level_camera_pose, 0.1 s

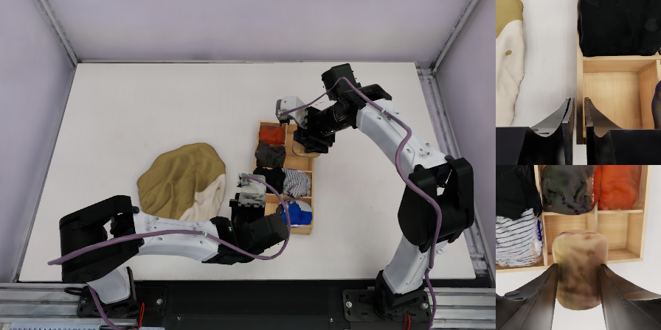R 147 812 532, -54 82 19, 11 -15 98, 36. L 6 885 389, 9 45 89, 99 -1 -10, 6. Camera 947, 0 87 50, 100 0 0
R537703383446582519511485598036 L501721347509545589599499490006

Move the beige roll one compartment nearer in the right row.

R535705383445581519511485598000 L501721347509545589599499490000
